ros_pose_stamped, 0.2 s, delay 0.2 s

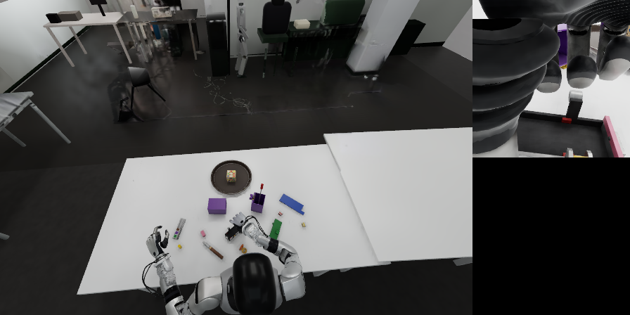R 295 33 41, 0 1 -100, -78 -62 -1, 59, tips -11 -66 134, -12 -140 131, 4 -79 86, 19 -84 84, 33 -87 74. L 263 378 167, 93 -24 -29, 37 72 58, 22, tips -11 78 134, -13 113 133, -1 79 85, 14 83 83, 28 83 77. Camera -73 42 1062, 64 -2 -77, -6 -100 -2
right_pose: {position: {x: 0.2947, y: 0.0326, z: 0.0407}, orientation: {x: -0.900, y: 0.435, z: 0.002, w: 0.004}}
right_gripper: {position: 0.0594}
right_thumb: {thumb_x: -0.0115, thumb_y: -0.0665, thumb_z: 0.1343}
right_index: {index_x: -0.0119, index_y: -0.1402, index_z: 0.1308}
right_middle: {middle_x: 0.0038, middle_y: -0.0794, middle_z: 0.0860}
right_ring: {ring_x: 0.0186, ring_y: -0.0836, ring_z: 0.0838}
right_little: {little_x: 0.0333, little_y: -0.0874, little_z: 0.0737}
left_pose: {position: {x: 0.2626, y: 0.3782, z: 0.1668}, orientation: {x: 0.353, y: 0.720, z: 0.119, w: 0.585}}
left_gripper: {position: 0.0216}
left_thumb: {thumb_x: -0.0111, thumb_y: 0.0781, thumb_z: 0.1339}
left_index: {index_x: -0.0131, index_y: 0.1130, index_z: 0.1332}
left_middle: {middle_x: -0.0010, middle_y: 0.0792, middle_z: 0.0851}
left_ring: {ring_x: 0.0139, ring_y: 0.0826, ring_z: 0.0832}
left_little: {little_x: 0.0283, little_y: 0.0828, little_z: 0.0767}

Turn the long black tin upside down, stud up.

right_pose: {position: {x: 0.2972, y: 0.0318, z: 0.0217}, orientation: {x: -0.899, y: 0.438, z: -0.002, w: 0.002}}
right_gripper: {position: 0.0635}
right_thumb: {thumb_x: -0.0114, thumb_y: -0.0666, thumb_z: 0.1343}
right_index: {index_x: -0.0119, index_y: -0.1400, index_z: 0.1308}
left_pose: {position: {x: 0.2627, y: 0.3784, z: 0.1669}, orientation: {x: 0.353, y: 0.720, z: 0.119, w: 0.585}}
left_gripper: {position: 0.0209}
